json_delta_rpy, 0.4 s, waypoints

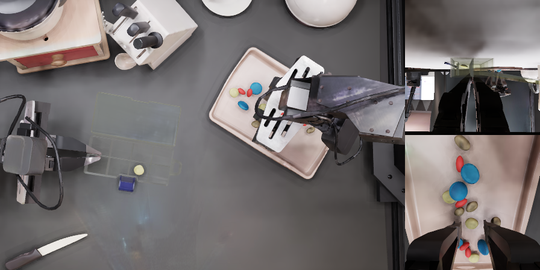R 73 -175 17, 0 1 -100, -87 50 0, 26. L -4 114 36, -9 -90 -44, 99 -10 0, 1. Camera -2 19 702, 4 -12 -99, -1 -99 12

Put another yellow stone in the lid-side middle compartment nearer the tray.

{"right": {"position": {"x": 0.0, "y": -1.1, "z": -7.0}, "rotation": {"roll": -0.7, "pitch": 0.1, "yaw": -0.1}, "grip": 0.00}, "left": {"position": {"x": 1.0, "y": 8.4, "z": -8.7}, "rotation": {"roll": 2.8, "pitch": 0.6, "yaw": 0.6}, "grip": 0.00}}
